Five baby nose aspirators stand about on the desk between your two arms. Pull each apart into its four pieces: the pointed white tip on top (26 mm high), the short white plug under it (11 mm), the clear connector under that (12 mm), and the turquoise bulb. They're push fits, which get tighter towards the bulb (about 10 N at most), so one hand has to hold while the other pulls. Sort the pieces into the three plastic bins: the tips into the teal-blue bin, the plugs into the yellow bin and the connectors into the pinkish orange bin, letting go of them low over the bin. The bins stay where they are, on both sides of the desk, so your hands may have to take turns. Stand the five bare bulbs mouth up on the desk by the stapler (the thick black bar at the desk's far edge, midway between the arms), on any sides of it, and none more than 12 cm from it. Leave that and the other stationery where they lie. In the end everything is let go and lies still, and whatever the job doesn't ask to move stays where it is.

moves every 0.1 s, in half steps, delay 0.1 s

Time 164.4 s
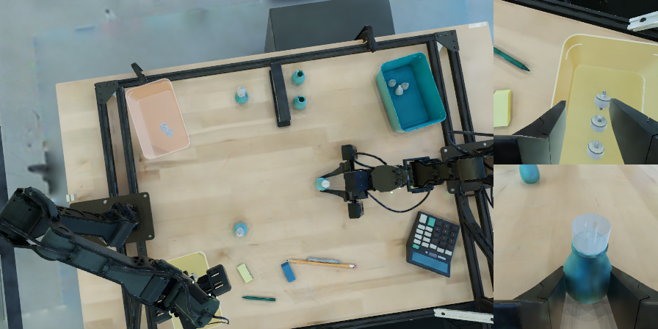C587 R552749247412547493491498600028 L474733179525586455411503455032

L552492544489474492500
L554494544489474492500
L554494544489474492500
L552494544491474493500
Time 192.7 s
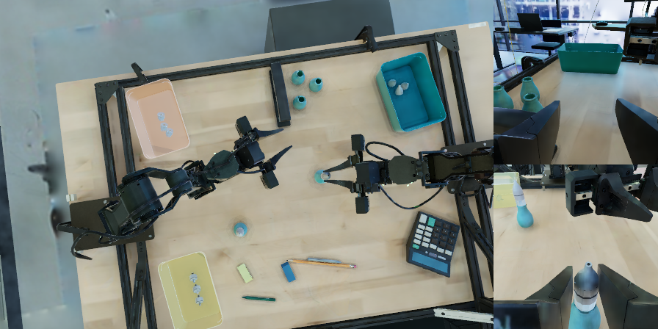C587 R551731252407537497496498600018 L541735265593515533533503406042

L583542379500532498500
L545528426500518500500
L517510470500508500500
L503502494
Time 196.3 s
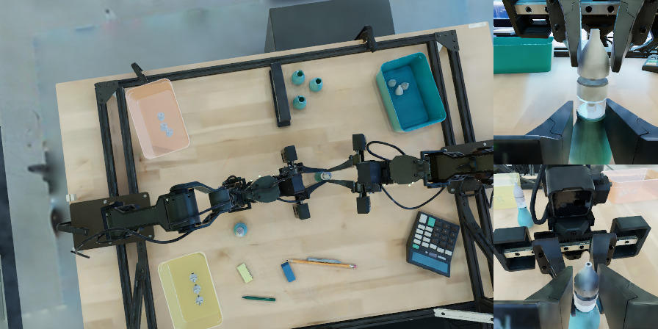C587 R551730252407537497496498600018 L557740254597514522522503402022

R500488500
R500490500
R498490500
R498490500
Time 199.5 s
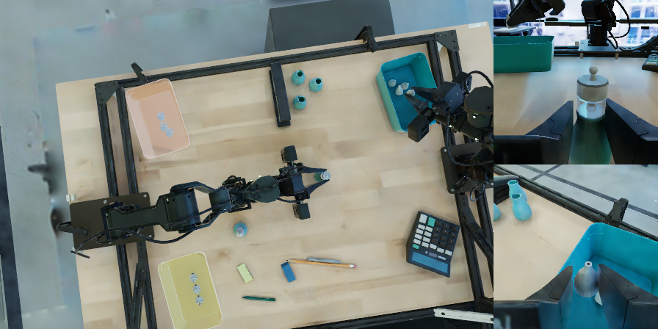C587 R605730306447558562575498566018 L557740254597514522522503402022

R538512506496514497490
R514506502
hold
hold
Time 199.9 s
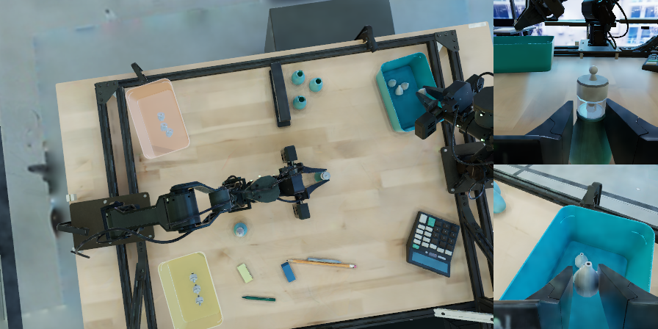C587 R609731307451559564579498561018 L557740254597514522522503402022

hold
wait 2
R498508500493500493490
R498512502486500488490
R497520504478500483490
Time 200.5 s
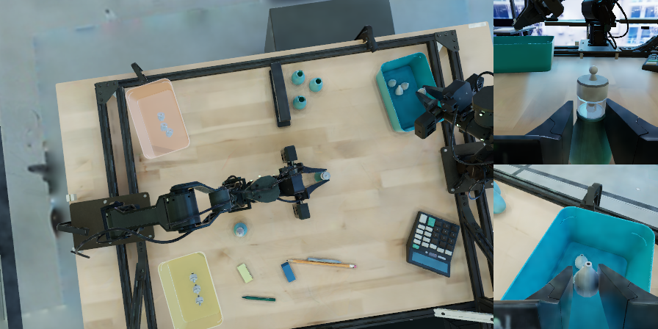C587 R609732308453563562579497561018 L557740254597514522522503402022

R497524504474500482490
R495524505474500482490
R497526504475500480490
R497526504475500480490
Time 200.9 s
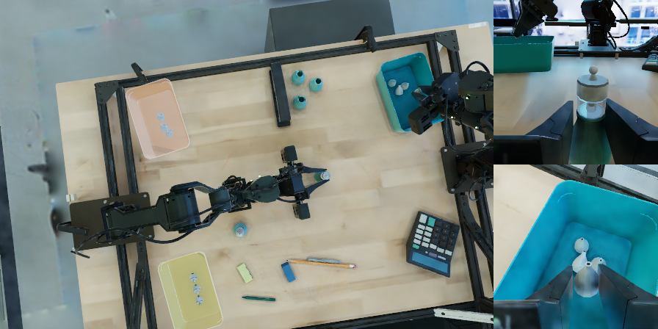C587 R609738308464580549579498562018 L557740254597514522522503402022

R497524504477500480490
R497522506480502483490
R497526506480500485490
R495524505482500487490
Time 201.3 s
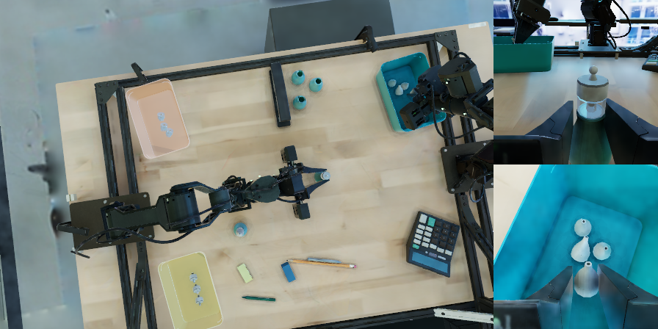C587 R608743309475590536579498562018 L557740254597514522522503402022

R497522504482500487490
R498514502489500492515
R500506502496500497515
R502496498506500503513
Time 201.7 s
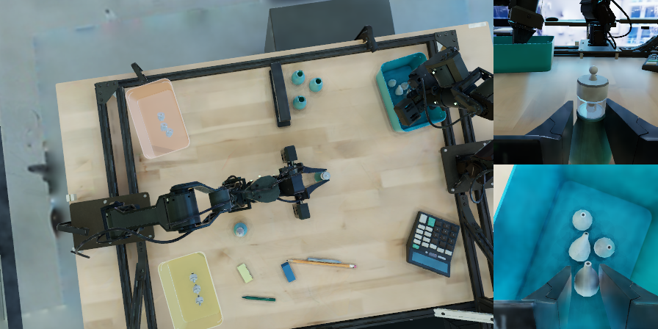C587 R608746309480594528578498562031 L557740254597514522522503402022

R503484496513500510500
R503478496516500513500
R503476496518500515500
R505476497520500515500
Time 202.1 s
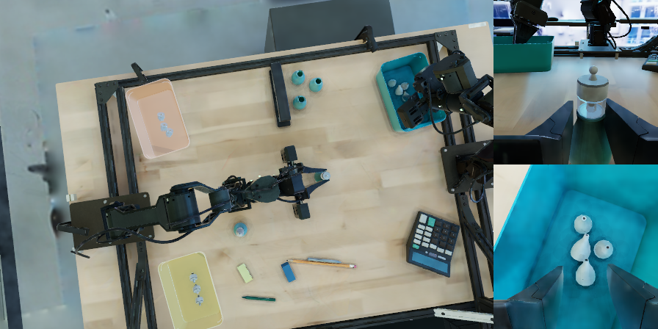C587 R608742309472589537578498562033 L557740254597514522522503402022

R503476496522500517500
R503474496523500520506
R503472496525500520506
R503476496525500520505
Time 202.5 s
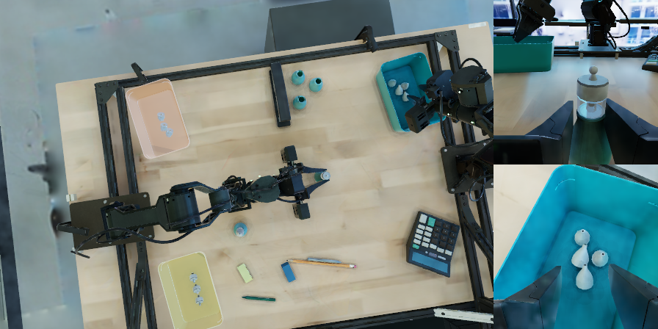C587 R609736308460575552579499562039 L557740254597514522522503402022

R502476498527500520500
R498474498523498520500
R495476495520498517500
R489474494516496513500
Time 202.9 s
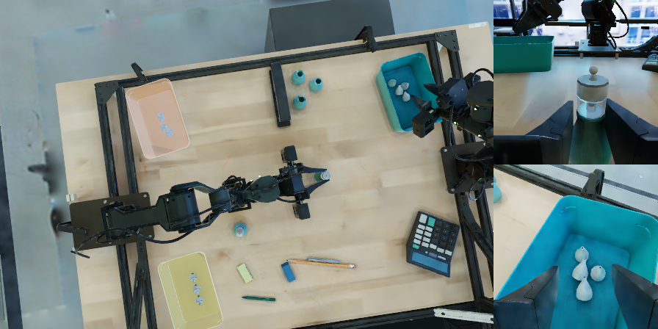C587 R608732307452562562578498563040 L557740254597514522522503402022

R487480494513494510500
R484480498509492507506
R480482497507492505506
R486488496504494503500
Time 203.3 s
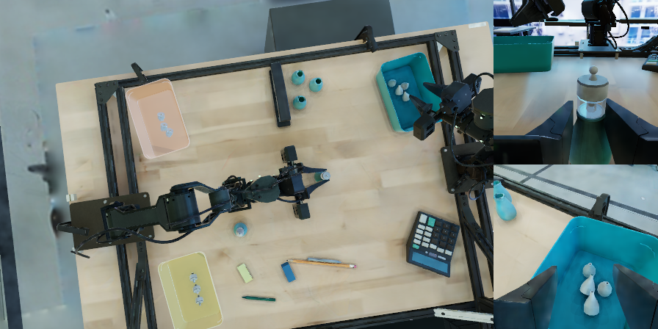C587 R605728306445554564575498566045 L557740254597514522522503402022

R496494499
hold
hold
hold
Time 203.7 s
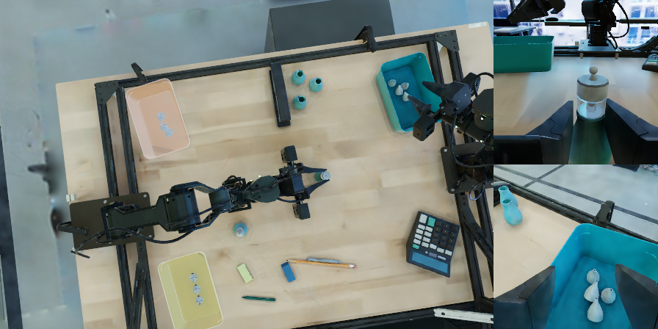C587 R605727307445554564575498566045 L557740254597514522522503402022

hold
R494500499
R477500493500492500500
R456500485500482502500
R437502477502474502500
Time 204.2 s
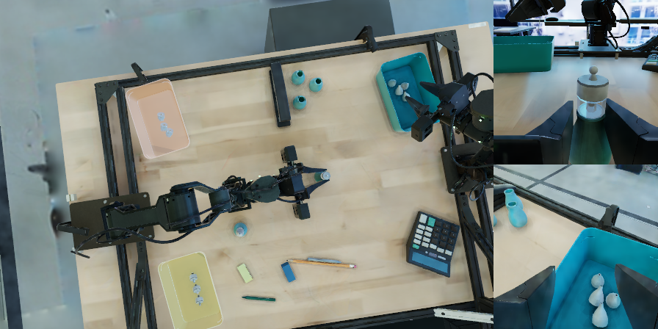C587 R601727305441553561571498570045 L557740254597514522522503402022

R418506464502466502500
R406512450502460500500
R400518435500458500500
R401522417502454502500
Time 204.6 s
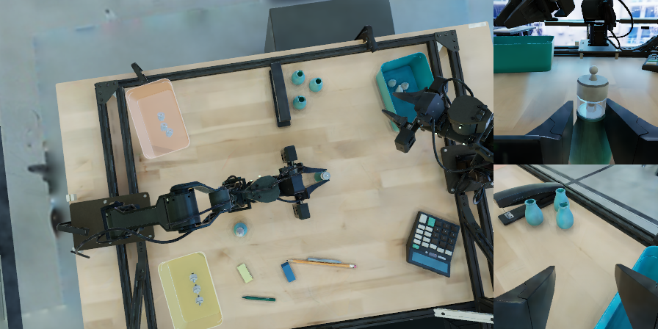C587 R584731295427554543550498587046 L557740254597514522522503402022

R407528401501454504500
R417532391500454502500
R432536387500456502500
R448536387500458502500
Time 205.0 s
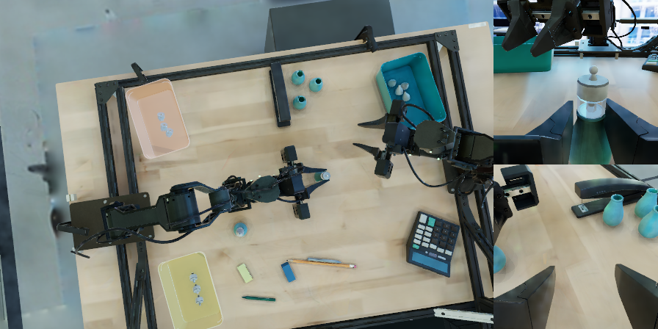C587 R568737273417552518520498598046 L557740254597514522522503402022

R463534393500462502500
R475530409500470500500
R486524431500478500500
R494514459500486500500
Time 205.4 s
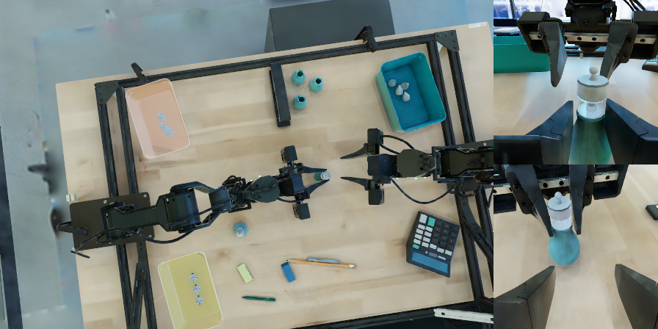C587 R564743255414552499497498600046 L557740254597514522522503402022

R498506486
hold
hold
hold
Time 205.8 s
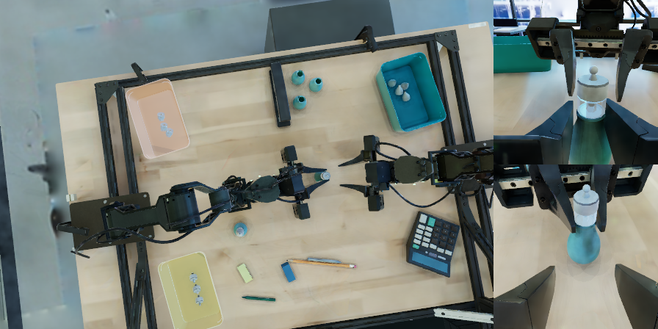C587 R564743253414552497495498600046 L557740254597514522522503402022

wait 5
R494504499500500502500
R488512498499500504500
R484514500
R482512499501500506500
R488508498
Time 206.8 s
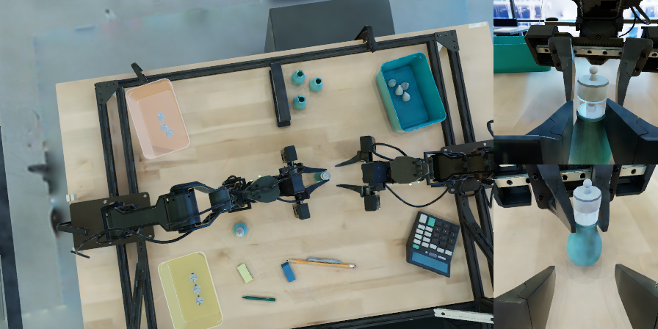C587 R561746253413550497495498600046 L557740254597514522522503402022

R488506498
R486508500500500502500
R488508500
R488504500
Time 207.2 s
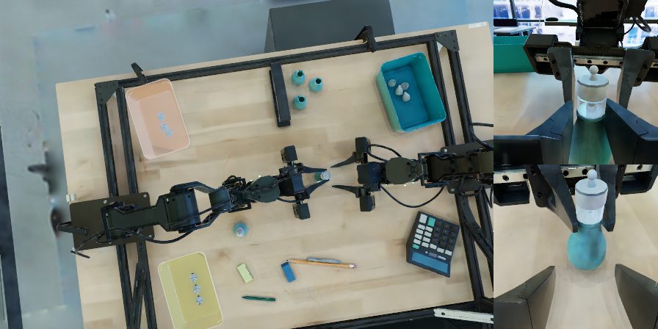C587 R559748253412548497495498600046 L557740254597514522522503402022

R486504500500500502500
R486504500
R490502499
R490500499
